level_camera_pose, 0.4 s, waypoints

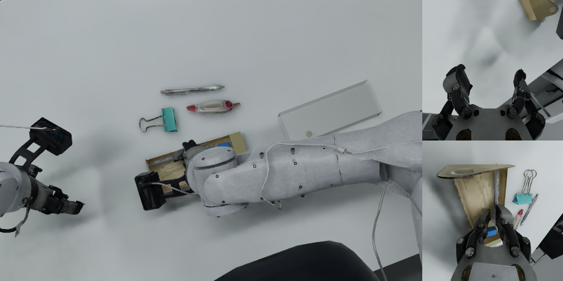R -49 1233 216, -28 91 30, -27 -37 89, 10. L -285 1132 133, 24 97 6, 86 -18 -48, 95. Camera 1259, 0 98 20, 100 0 0
R488808304472591530473463589010 L429783283524597506586482452095

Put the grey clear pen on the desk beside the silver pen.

R487809303468583546474446580011 L429783283524597506586482452096
